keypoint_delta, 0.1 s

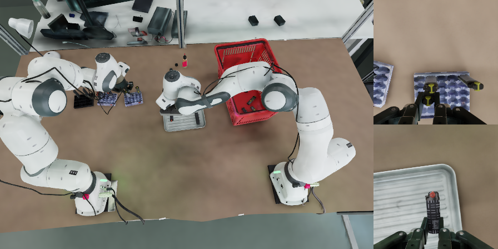R -104 1094 562, -10 99 -2, -99 -10 -2, 19. L -392 1089 708, 3 99 10, 98 -5 21, 20. Camera 1166, -1 91 41, 100 1 0

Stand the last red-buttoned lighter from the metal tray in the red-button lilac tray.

R503437526432490467472487479 L509502507470503489509499497
